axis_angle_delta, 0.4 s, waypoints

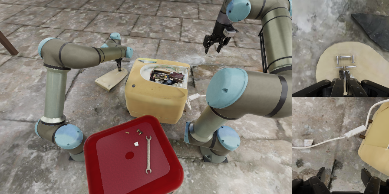R 451 -377 399, -1 0 -100, -17 99 0, 70. L 692 255 42, -7 4 -100, -97 -23 6, 4. Camera -271 1 888, 61 1 -79, 1 -100 -1

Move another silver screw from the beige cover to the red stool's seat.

right position: 0.0 0.0 0.0; rotation: 0.18 0.78 -0.60 0.1; gripper: 7.0
left position: -0.9 -0.5 4.4; rotation: -0.02 -0.20 -0.98 1.1; gripper: 0.0
